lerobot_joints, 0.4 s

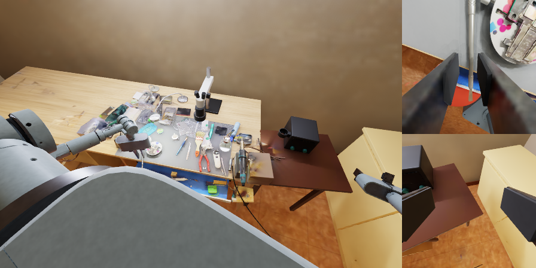R joints 115 -77 -88 -80 16 52 -7, 654 -398 224, 80 1 -61, 2 -100 2, 88. L joints -72 -54 96 -102 -31 78 -55, 278 621 31, 0 2 -100, 68 -74 -1, 23. Base. Head 32 52. Camera 18 34 911, 52 33 -79, 53 -85 0
{"right_j1.pos": 114.5, "right_j2.pos": -77.0, "right_j3.pos": -88.3, "right_j4.pos": -79.8, "right_j5.pos": 16.0, "right_j6.pos": 52.3, "right_j7.pos": -7.1, "right_grip.pos": 100, "left_j1.pos": -71.8, "left_j2.pos": -54.3, "left_j3.pos": 96.4, "left_j4.pos": -101.8, "left_j5.pos": -30.8, "left_j6.pos": 78.2, "left_j7.pos": -55.0, "left_grip.pos": 27, "forward.pos": 0.0, "left.pos": 0.0, "turn_left.pos": 0.0, "pan.pos": 32.0, "tilt.pos": 51.9}

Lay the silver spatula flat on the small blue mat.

{"right_j1.pos": 114.5, "right_j2.pos": -77.0, "right_j3.pos": -88.3, "right_j4.pos": -79.8, "right_j5.pos": 16.0, "right_j6.pos": 52.3, "right_j7.pos": -7.1, "right_grip.pos": 100, "left_j1.pos": -72.6, "left_j2.pos": -55.3, "left_j3.pos": 97.4, "left_j4.pos": -98.6, "left_j5.pos": -30.8, "left_j6.pos": 76.0, "left_j7.pos": -54.1, "left_grip.pos": 0, "forward.pos": 0.0, "left.pos": 0.0, "turn_left.pos": 0.0, "pan.pos": 32.0, "tilt.pos": 51.9}
